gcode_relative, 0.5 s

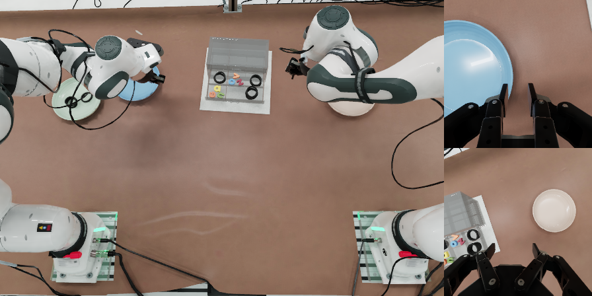R 492 -245 169, 15 -8 -99, -43 -90 1, 88. L 556 303 93, 31 -9 -95, -30 -95 0, 28. Camera -44 20 1046, 32 3 -95, 0 -100 -3

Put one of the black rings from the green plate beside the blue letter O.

T1 G91 G1 X0.0 Y0.0 Z0.0 A0.0 B0.0 C0.0 S88.6
T2 G91 G1 X-8.3 Y73.2 Z-7.9 A0.3 B1.5 C-10.4 S28.2
